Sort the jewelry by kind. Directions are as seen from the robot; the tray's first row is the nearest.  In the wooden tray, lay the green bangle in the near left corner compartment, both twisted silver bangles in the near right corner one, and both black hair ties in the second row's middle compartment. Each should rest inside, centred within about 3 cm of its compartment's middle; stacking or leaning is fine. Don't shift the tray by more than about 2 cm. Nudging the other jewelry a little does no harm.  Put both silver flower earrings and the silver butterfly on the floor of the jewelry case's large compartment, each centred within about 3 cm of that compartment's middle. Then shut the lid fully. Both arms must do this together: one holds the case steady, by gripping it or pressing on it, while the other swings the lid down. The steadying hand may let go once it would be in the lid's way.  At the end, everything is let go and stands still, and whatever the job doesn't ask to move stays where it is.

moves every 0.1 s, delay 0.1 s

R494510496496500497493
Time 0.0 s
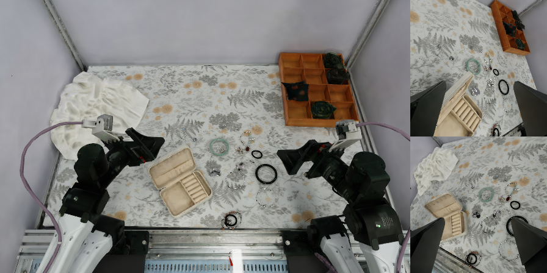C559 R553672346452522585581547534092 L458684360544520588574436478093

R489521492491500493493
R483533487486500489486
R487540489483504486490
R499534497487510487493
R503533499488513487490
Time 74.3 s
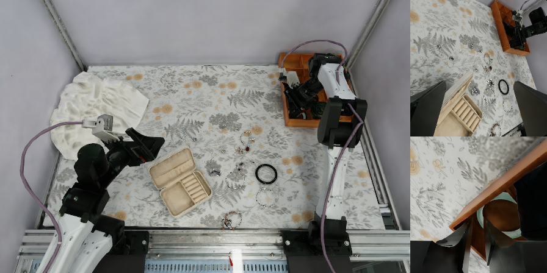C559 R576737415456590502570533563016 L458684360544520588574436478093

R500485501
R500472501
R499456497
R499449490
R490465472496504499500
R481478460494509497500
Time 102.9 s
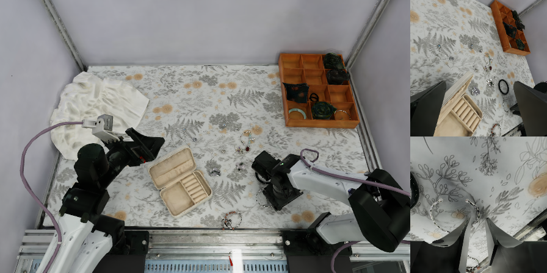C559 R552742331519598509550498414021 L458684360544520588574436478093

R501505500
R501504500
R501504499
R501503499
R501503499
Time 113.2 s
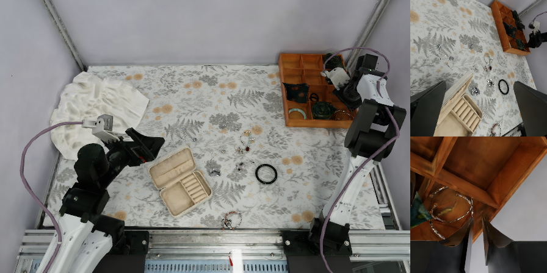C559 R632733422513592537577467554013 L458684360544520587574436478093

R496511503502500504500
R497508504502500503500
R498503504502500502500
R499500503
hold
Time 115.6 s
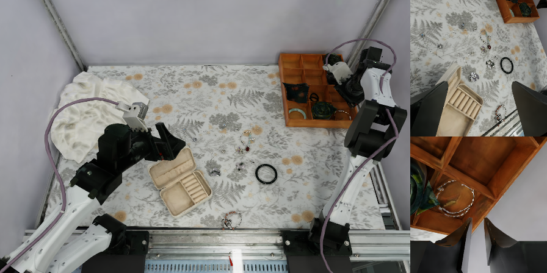C559 R630726421508593535579473555017 L475684360558537573578450463087

R460471479501495508510 L516504502498509514494
R454478474499494510507 L517502501498510515495
R451480474499494511511 L521501501499511515500
R451481475500494511510 L521506500498512516500
R452481475500495511508 L520509499498511516500
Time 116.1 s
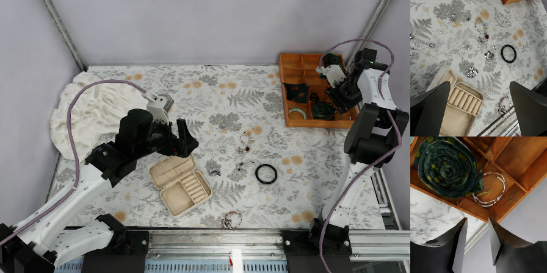C559 R617722412498595531578482560033 L485685361561549563579461454082

R452481474499495512511 L518518500497511516494
R452481475499495512510 L518524500498511516494
R452483474499495512507 L517528500498511516495
R451484471498495512508 L514527500498513517500
R450484471499495513508 L510522501498515518500
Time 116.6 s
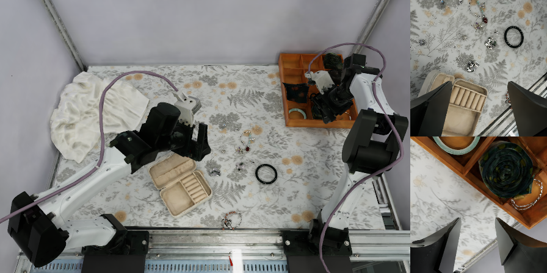C559 R602720402485595527576494564048 L494693361560562550577472443076

R460484478500496511506 L505513501499512514500
R473485486501497508500 L504514499498514515494
R485486493501498505500 L504519496496516517494
R491489496501499503500 L506524495495520520492
R492489496 L507529493494521522500
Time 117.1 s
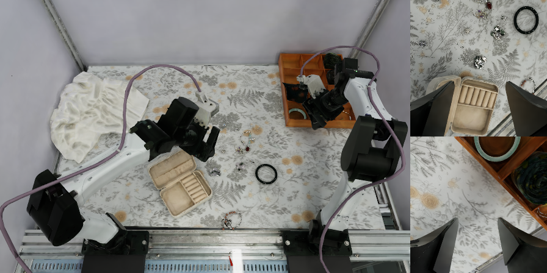C559 R593719396476594524574501567054 L498700363554574541572485433070

R493489496 L505532491493522522494
R493489496 L503532490493522522500
R493490497 L502533491493522522494
R495491498 L502534491492522522500
R496494500 L501536491492522522494
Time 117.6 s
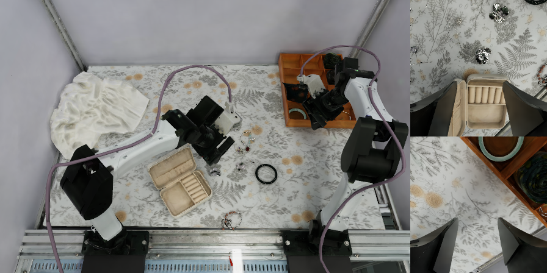C559 R591717396475594525574502567054 L503712363542588523556496417062

R499499500 L499536492493521522500
L495526492494516517500
R501501502 L493522493495514516500
R501501502 L492517494496512515500
R501501502 L494517496497511514500
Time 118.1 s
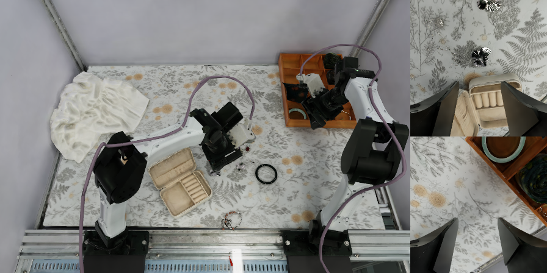C559 R591716395474593525574503568054 L507724362527596510538499407058

R501501502 L493517495496510514500
R501501502 L491516494496508513495
R501501502 L491512495496507511495
R501501502 L491509495497506510500
R501501502 L491508495497506510500
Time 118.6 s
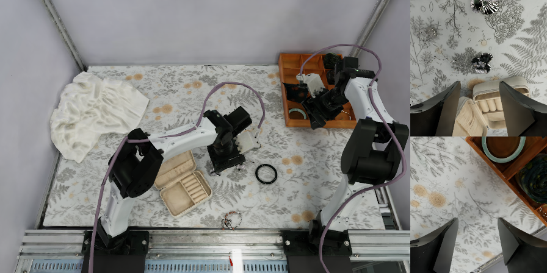C559 R591716395474593525574503568054 L508730362518598506528500404054

L491509495497506510500
L492509494496506510500
L490507494496504509500
L490503494497503507500
L489500494497502506500
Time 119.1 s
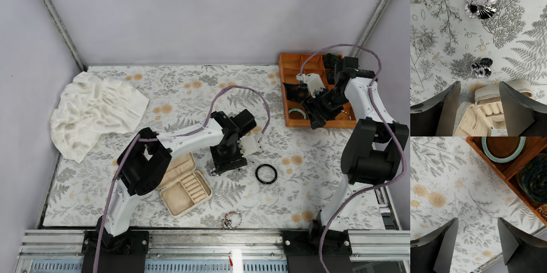C559 R591716395474593525574503568054 L509733362513599504523501403054

L489499495497501505500
L489499495497501505500
L490499495497501505500
L491499496498500504500
L493500497498500503500
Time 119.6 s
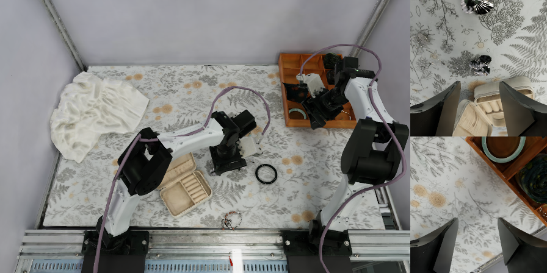C559 R591716395474593525574503568054 L508733361511599502521500402054

L495501498
L497501499
hold
hold
hold
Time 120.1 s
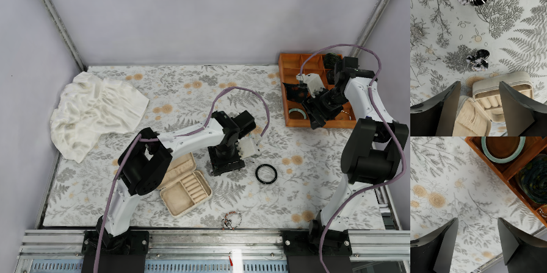C559 R591716395474593525574503568054 L506733360509600501521499402054

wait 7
L502509502
L503516502
L504520502
L503521501
L501520499
L500517499
L499515498
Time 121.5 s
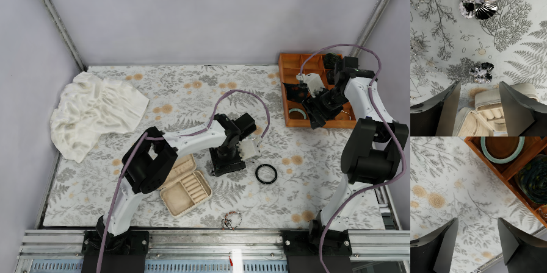C559 R591716396474593525574502568054 L508738361509600501521499402054

L499514498
L498511497
L498512497
L498513496
L498511496
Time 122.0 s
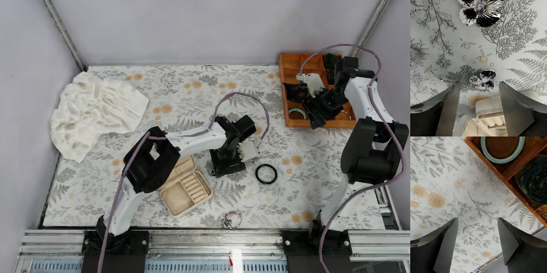C559 R591716396474593525574502568054 L508741362510600502521499402054

L497510496
L497507496
L498505496
L497505496
L497505496
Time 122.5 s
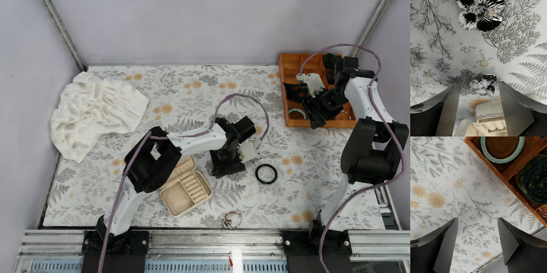C559 R591716396474593525574502568054 L508743362510600502521499402054

L497504496
L499502497
L500501498
L500501498
L500501498
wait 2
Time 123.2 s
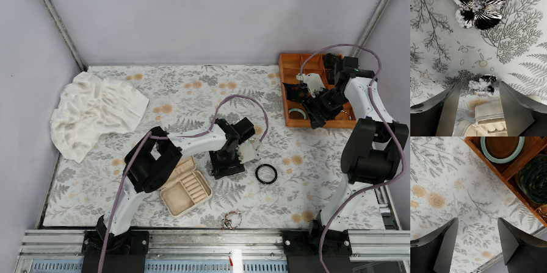C559 R591716396474593525574502568054 L507743361509600501521499402053

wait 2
L500501499500500500494
L500501499500500500494
L500501499500500500488
L500501499500500500488
L500501499500500500488
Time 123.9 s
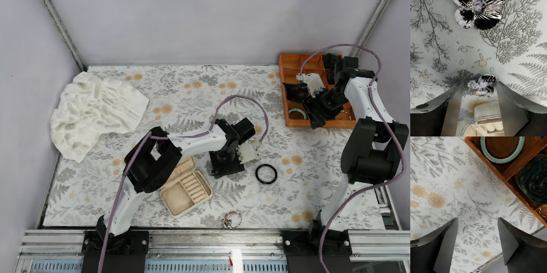C559 R591716396474593525574502568054 L507743361509600501521499402044

L500501500500500500488
L500501500500500501488
L499501500500500501488
L499501500500500501488
L500501500500500500494
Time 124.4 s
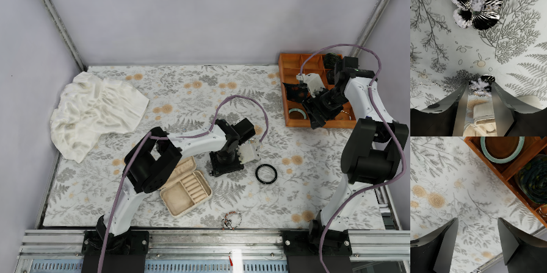C559 R591716396474593525574502568054 L507743361509600501521499402032

L500501500500500500494
L500489500500500500494
L500478500500500500504
L498466499
L497454498
L492448494
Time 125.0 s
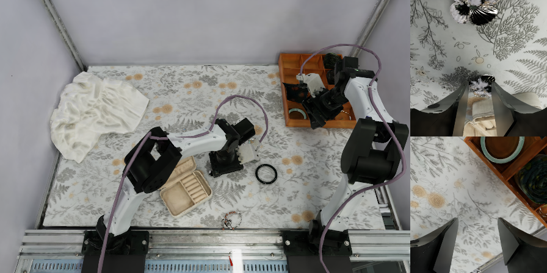C559 R591716396474593525574502568054 L506742360507600500522498402032

L486445490
L487452491502500497500
L491462494
L495475497
L496484498
